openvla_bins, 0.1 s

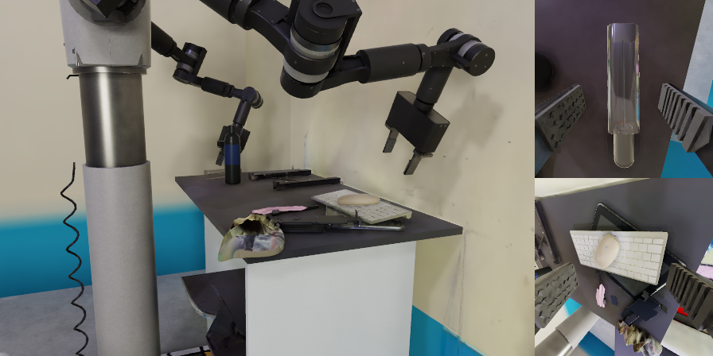R 312 -46 1029, -19 79 58, 35 61 -71, 80. L -164 -57 1646, -34 94 -7, -58 -15 80, 67. Camera 301, 0 -98 -18

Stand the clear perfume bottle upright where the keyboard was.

128 128 128 128 128 128 254 128 133 129 128 128 129 205
